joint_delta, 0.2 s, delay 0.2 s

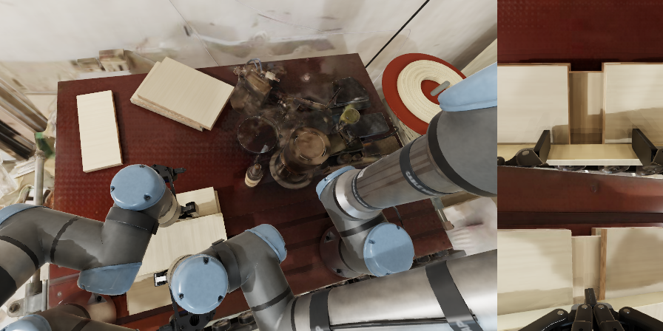R joints 12 -95 -134 -29 85 281, 65 110 70, 5 24 -97, 0 97 24, 1. L joints -117 -78 -144 -51 89 -27, 196 112 56, -6 0 -100, 0 -100 0, 86. Camera 88 0 747, 31 -18 -93, -23 -97 11

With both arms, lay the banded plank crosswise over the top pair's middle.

R511506503490492512499 L507498511485498507501
